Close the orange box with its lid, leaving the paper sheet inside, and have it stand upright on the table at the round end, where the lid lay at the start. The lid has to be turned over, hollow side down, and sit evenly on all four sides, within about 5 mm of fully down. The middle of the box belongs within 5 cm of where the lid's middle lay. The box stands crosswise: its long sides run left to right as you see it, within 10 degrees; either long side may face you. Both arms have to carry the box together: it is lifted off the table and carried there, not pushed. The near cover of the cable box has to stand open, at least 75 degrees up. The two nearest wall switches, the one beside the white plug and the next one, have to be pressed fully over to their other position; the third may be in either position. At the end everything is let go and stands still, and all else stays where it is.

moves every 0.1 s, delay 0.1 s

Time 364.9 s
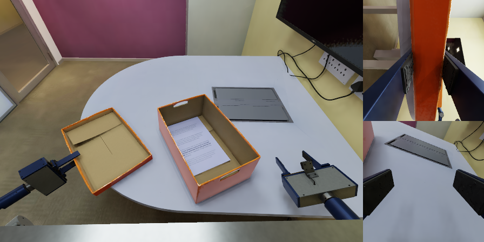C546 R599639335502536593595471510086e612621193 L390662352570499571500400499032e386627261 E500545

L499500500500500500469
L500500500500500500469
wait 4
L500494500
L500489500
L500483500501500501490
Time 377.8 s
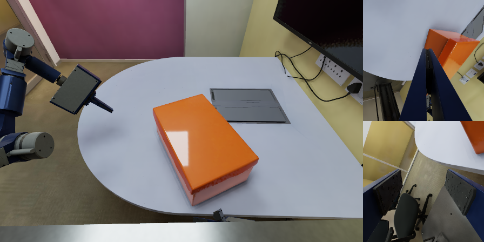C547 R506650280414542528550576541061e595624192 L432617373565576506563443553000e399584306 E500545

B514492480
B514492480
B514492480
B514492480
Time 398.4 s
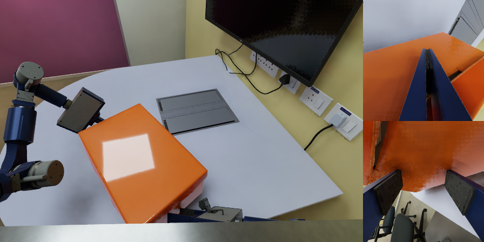C546 R495642290413544524550576542060e584627208 L428636370563577511561442554000e400601300 E500545

R500497502 L502499498 B506509519
R500497503 L502499497 B506510520
R500497503 L502499497 B506510520
R500497502 L502499497 B506510520
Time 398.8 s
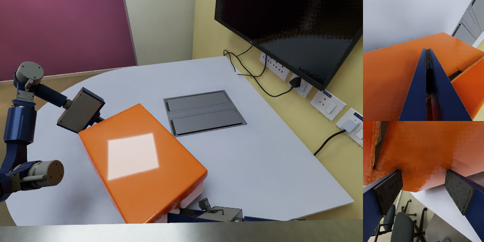C546 R495641286413544524550576542060e584626203 L429635366563577511561442554000e400600296 E500545

R500497502 L502499497 B507510520
R500497502 L502499497 B507510520
R500497502 L503499497 B506510520
R500497503 L502499497 B506510520
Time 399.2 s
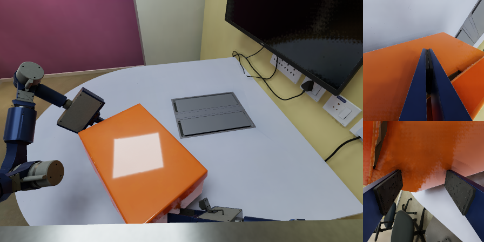C546 R491643288413544525550576541060e580628204 L426637369564577510561442554000e397602299 E500545

R500497503 L502499497 B506510520
R500497502 L502499498 B506510520
R500497502 L502499497 B506510520
R500497502 L503499497 B506509520
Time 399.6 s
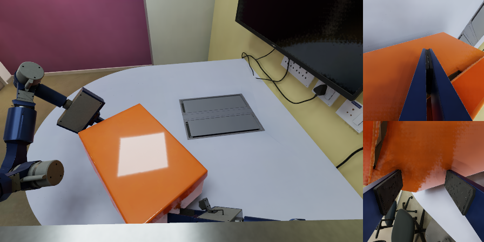C546 R495644289413543524550576542060e584630205 L429638369564577510561442554000e400603299 E500545

R500497502 L503499498 B506509520
R500497502 L502499498 B506509520
R500497503 L502499497 B506510520
R500497503 L502499497 B507510520
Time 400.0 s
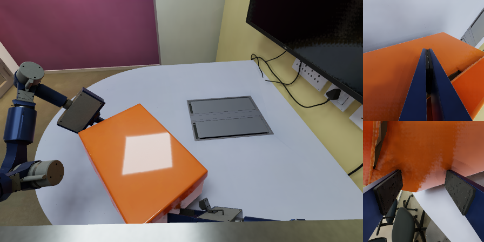C546 R494640293413543524550576542060e583626210 L428634373563577511561442554000e399599303 E500545

R500497502 L502499497 B507510520
R500497502 L502499497 B507510519
R499497502 L502499497 B506510520
R500498502 L503499498 B506510520
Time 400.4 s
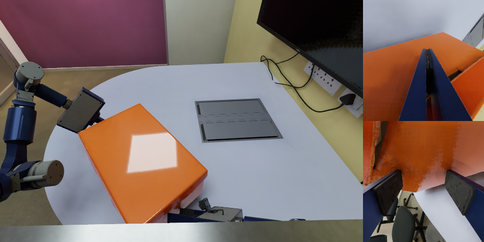C546 R494643288413543525550576541060e582628205 L428637369564577510561442554000e399602299 E500545

R500498503 L502499498 B506509520
R500497503 L502499497 B506509520
R500497502 L502499497 B506509520
R500497502 L502499497 B506510520
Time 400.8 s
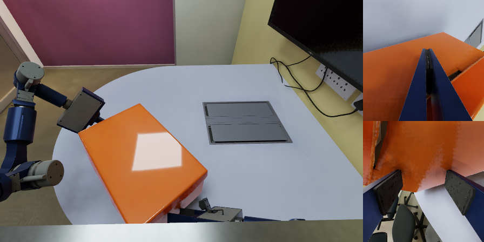C546 R494642289413543524550576542060e583628206 L428636369563577511561442554000e399601299 E500545

R500497502 L503499497 B506510520
R500497502 L502499497 B507510520
R500497502 L502499497 B507510520
R500497503 L502499497 B507510520
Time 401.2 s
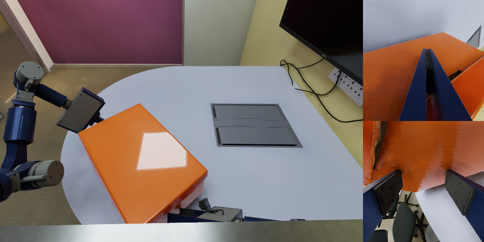C547 R496643287414543526550576541060e583628202 L432637368564577510562442553000e401602299 E500545

R500497503 L502499498 B506510520
R500497502 L502499498 B506509520
R500497502 L502499497 B506509520
R500497502 L503499497 B506509520
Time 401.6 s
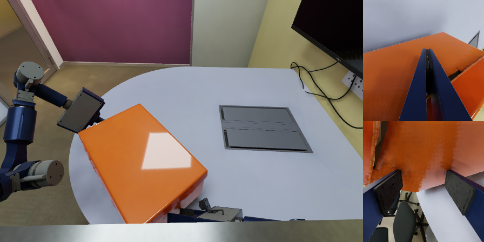C546 R491640289413543524550576542060e580625206 L426634370564577510561442554000e396599300 E500545

R500497502 L502499497 B506510520
R500497502 L502499497 B506510520
R500497502 L502499497 B507510520
R499497503 L502499498 B507509520
